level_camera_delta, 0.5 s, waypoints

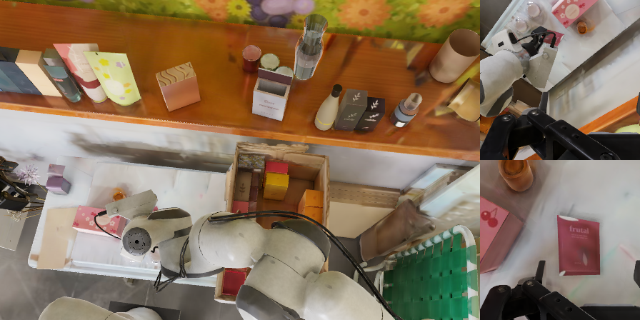R -289 1283 305, -13 92 37, 94 -1 34, 88. L -466 831 280, 24 95 19, -62 0 79, 87. Camera 1350, 0 93 37, 100 0 0

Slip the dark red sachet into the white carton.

R494558500501498501486 L500500500500500500499
